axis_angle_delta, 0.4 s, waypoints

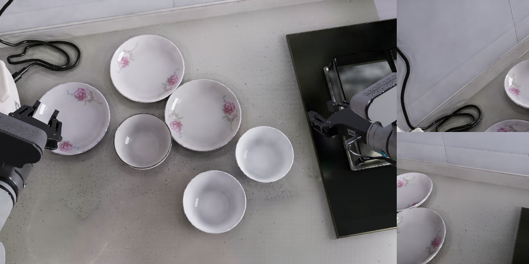R 380 -239 125, 59 29 -76, 36 -93 -8, 34. L 448 243 154, 76 -17 -62, -49 -79 -38, 27. Camera 119 31 938, 31 -5 -95, -16 -99 0

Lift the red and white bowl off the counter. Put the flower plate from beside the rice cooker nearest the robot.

right position: -1.3 3.0 -1.9; rotation: -0.02 0.88 0.47 19.6; gripper: 3.4
left position: -4.9 0.8 -7.3; rotation: 0.72 0.00 -0.70 27.6; gripper: 2.5
